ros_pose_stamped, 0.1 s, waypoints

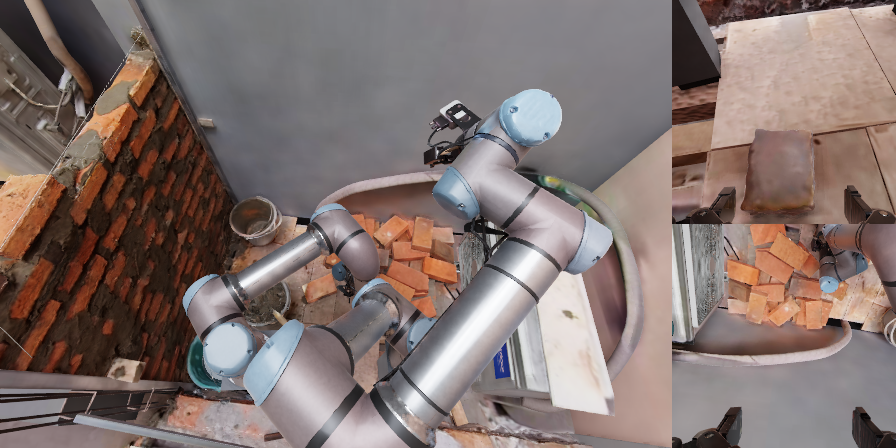R 372 -292 1044, 50 -1 -87, -1 100 -1, 88. L 291 -122 100, -51 4 -86, 24 97 -10, 88. Camera -108 -19 1615, 49 0 -87, -2 -100 -1
right_pose: {position: {x: 0.3721, y: -0.2925, z: 1.0438}, orientation: {x: -0.006, y: 0.966, z: -0.006, w: 0.257}}
right_gripper: {position: 0.0876}
left_pose: {position: {x: 0.2914, y: -0.1224, z: 0.1005}, orientation: {x: -0.131, y: -0.956, z: 0.017, w: 0.263}}
left_gripper: {position: 0.0876}

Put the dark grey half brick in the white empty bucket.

left_pose: {position: {x: 0.2899, y: -0.1276, z: 0.0983}, orientation: {x: -0.131, y: -0.956, z: 0.016, w: 0.264}}
